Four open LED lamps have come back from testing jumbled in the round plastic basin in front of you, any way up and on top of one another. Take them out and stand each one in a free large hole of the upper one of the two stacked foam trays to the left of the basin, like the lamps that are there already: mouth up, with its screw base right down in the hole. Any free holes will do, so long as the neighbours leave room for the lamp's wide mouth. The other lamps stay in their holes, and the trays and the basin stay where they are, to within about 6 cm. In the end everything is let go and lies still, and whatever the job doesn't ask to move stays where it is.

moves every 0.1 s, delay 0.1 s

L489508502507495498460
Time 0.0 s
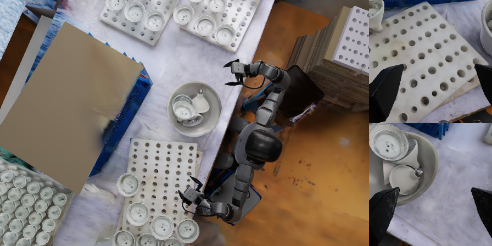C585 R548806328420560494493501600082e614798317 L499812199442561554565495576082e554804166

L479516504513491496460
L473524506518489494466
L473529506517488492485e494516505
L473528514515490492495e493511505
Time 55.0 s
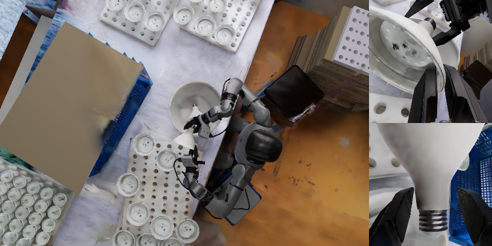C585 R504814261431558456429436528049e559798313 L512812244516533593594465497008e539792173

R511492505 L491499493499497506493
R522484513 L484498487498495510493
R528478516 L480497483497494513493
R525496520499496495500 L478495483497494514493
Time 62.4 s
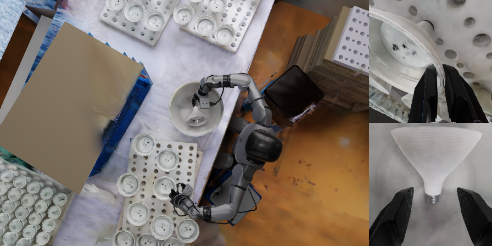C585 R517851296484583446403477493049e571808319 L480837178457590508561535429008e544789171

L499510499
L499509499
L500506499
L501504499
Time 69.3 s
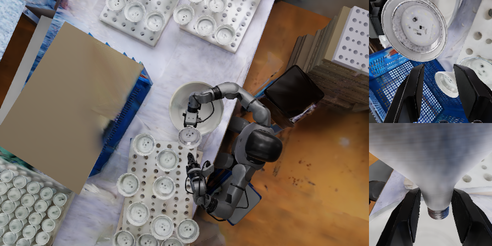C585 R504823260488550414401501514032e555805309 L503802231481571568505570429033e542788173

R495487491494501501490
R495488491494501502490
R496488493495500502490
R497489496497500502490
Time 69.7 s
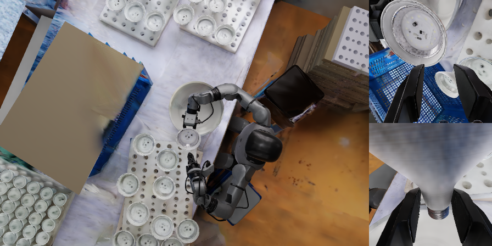C585 R504822258488546412401503515032e555806308 L503802231481571568505570429033e542788173

R498491498
R498491498498500503490
R498491498498499503490
R498490498498499503490
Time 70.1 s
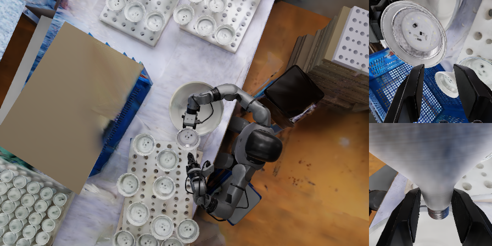C585 R503822258487545412401503516032e554806307 L503802231481571568505570429033e542788173

R498493498
R499495499
R500497499
hold
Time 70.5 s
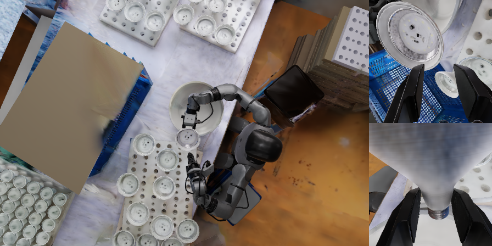C585 R503820258487544411401501515032e554806307 L503802231481571568505570429033e542788172

hold
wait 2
L495512507503498503500
L491522513505497506500
L490526514504497507500
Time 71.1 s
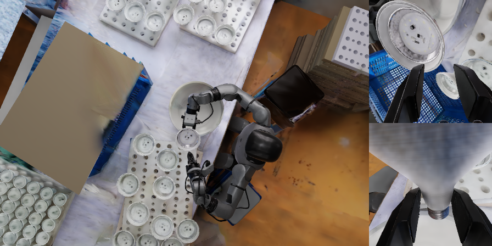C585 R503820257487543411401501515032e554805307 L502806233479569570506572431033e542788172

L491519516504499507500
L492515514503499505500
L493513512502499503500
L493511509
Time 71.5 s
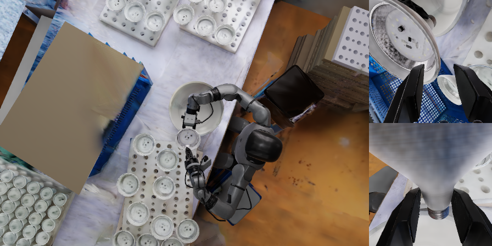C585 R503820257487543411401501515032e554805307 L499812238475564573503575434033e542790172

L494508508
L496506507
L496506506
L497505506
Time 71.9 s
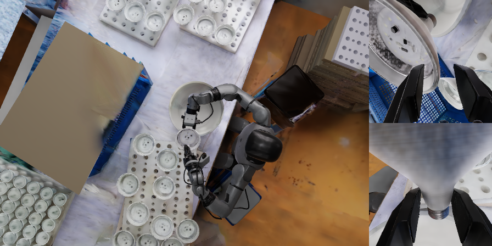C585 R503820257487544411401501515032e554805307 L498814241474564573503576435033e539793173

L497505506
L497505505
L498503503499500502466
L498500501499500502466
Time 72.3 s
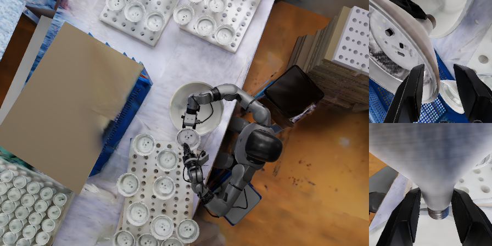C585 R503820258487544411401502515032e554805307 L497816243474563573503577436019e538795174

L499501500498500502480
L499501499498500501488
L499502499499500501488
L499502499499500500489
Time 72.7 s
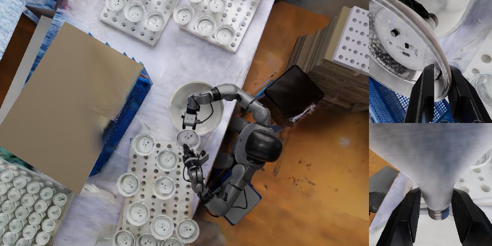C585 R503820258487544411401502515032e554805307 L497815243474563573503576436012e537795174

L500502499
L500502499
hold
hold
R500500499500500500518
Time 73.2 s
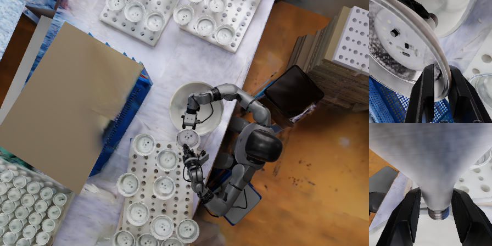C585 R503820258487544411401502515032e554805307 L497815243474563573502576436012e537795174

R500500500500500500518
R500501500500500500516
R500503501 L500494504503500501492
R500503501 L500493504503500501492
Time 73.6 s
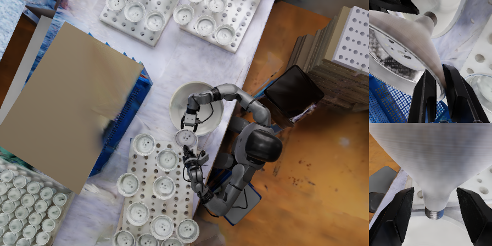C585 R503819257487543411401500515049e554805307 L497817242474565571503574433009e537795174

R500503501 L500495503502500501492
R500502501 L501496502
R502495514 L503497495496503502492
R505488527 L506497488490504503492
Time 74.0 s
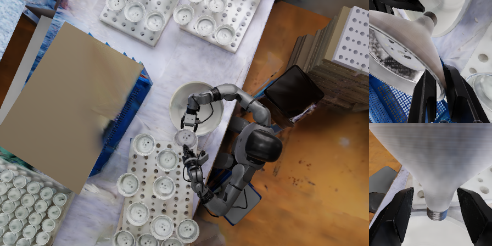C585 R503819258487544411401501515049e555805308 L497816243474564572502575434009e537795174

R504486529 L506499486488504503492
R506485529 L506500485488504502492
R508486532 L506500483487505502492
R507488531 L505500484488504502492
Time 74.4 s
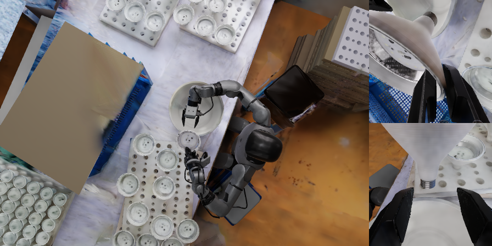C585 R505815270487544411401502516049e557802311 L500815238475573564494565424009e538792174

R509492531 L506501484487504502492
R512496533 L506502482486504502492
R511498531 L505502483487503502492
R507500517 L506506481486504502492
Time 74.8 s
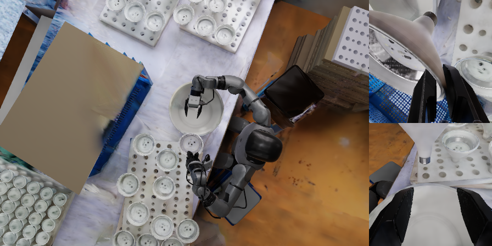C585 R509813281487544411401502515049e561800314 L502814233475580554487553416009e538791174

R502499507e504492503 L507508479484505502492
R501500503e503491503 L506515483487504501492
L503519490493501500492
R500502500 L500521494496500500492
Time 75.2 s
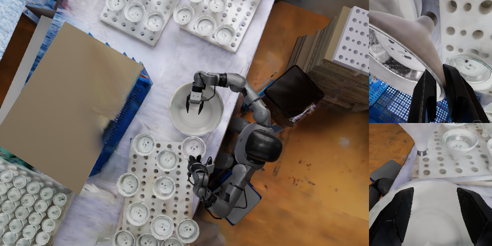C585 R510813282487543411401501515049e562799316 L504817228476586545482541411009e539790173

L499517496
L499513497
L499512496
L499511497
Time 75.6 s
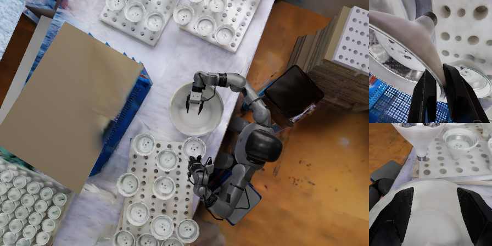C585 R510813282487543411401501515049e562799316 L504822228476586544481540411009e541789173

L499511497497499500492
L499511496497499500492
Re501493501 L499509496
Re501493501 L499507496
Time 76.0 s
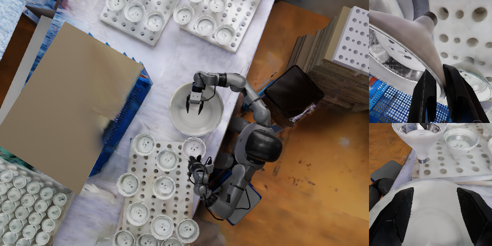C585 R509813282487544411401501515049e562798316 L504824228476587543480540410009e541790173

L499504497
R501502499 L499504497
L499504497
L500504497
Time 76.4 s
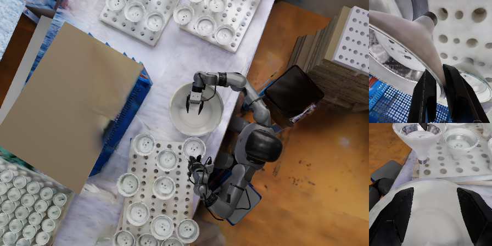C585 R510813282487544411401501515049e562797316 L504824228476587543481539410009e541790172

L500503497
L500502498
hold
hold
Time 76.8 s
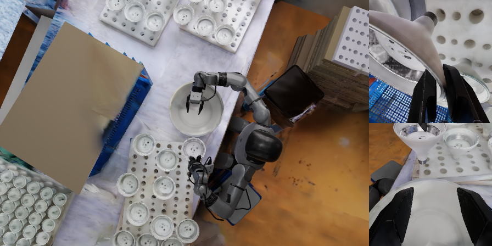C585 R510813283487543411401502515049e563797316 L504825227476587542481538410009e541789172

hold
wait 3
L500501497502500503492
L500503495503500506492
L501502494503501509492
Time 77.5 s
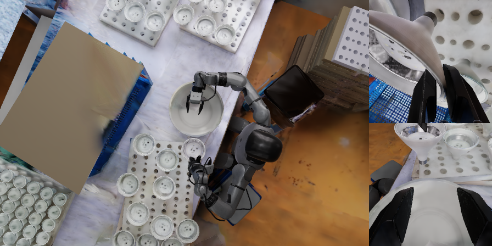C585 R510813282487543411401501515049e563797316 L504826225474587542482538409009e544786172

L501500498505502510492
L501502497505501509492
L502504499504501505492
L502504501502501501492
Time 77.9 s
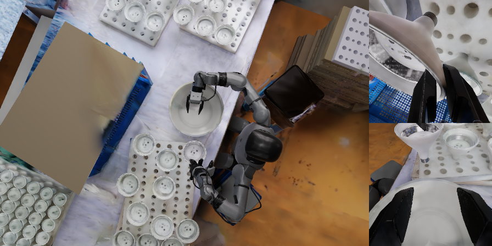C585 R510813282487543411401501515049e563797316 L504826224465582546477540411009e551779172

L501501502
hold
hold
hold
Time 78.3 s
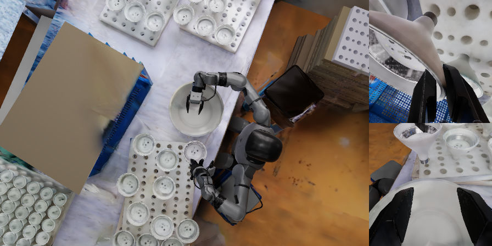C585 R510813282487543411401501515049e563797316 L505827224466582547476541412009e552778172

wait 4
L501503500501500501492
L503506500501500502492
L503507499
L502508500
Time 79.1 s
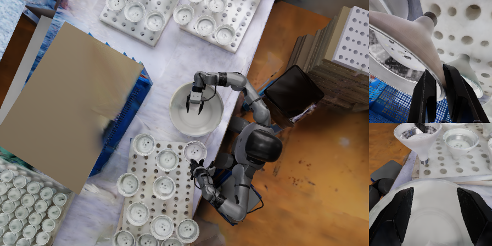C585 R510813282487543411401501515049e563797316 L505828224465581548476542412009e552777172

L500507500
L500509499
L501510499
L501508500
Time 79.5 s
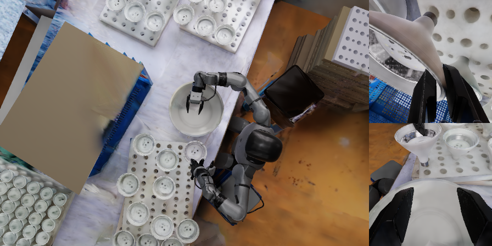C585 R510813282487543411401501515049e563797316 L505830224464580548476542412009e552778172

L501507500
L501508500
L501510500e498507497
L501510500e498508497
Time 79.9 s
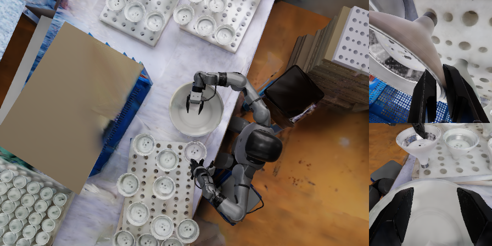C585 R510813282487543411401501515049e563797316 L505832224464580548476542412009e552779172

L501508499
L502511497
L501510500
L501510501
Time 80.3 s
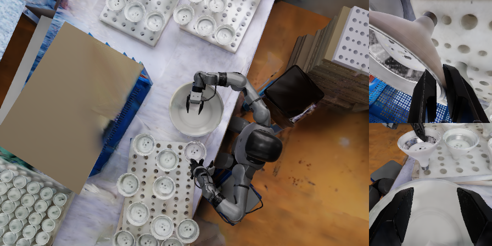C585 R510813282487543411401501515049e563797316 L505835224464580548477542412009e551781171

L501510501
L502510500
L503509499
L504507498
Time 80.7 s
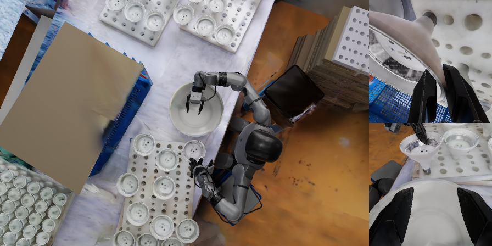C585 R510813282487543411401501515049e563797316 L504836225463579549476543413009e549782171

L504506498
L504506498
L504505497
L505505498
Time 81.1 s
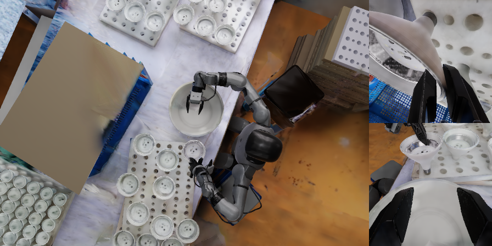C585 R510813282487543411401501515049e563797316 L504837226463578549476543413009e549782171

L504505498
L504504497
L503504498
L503503498499501499522
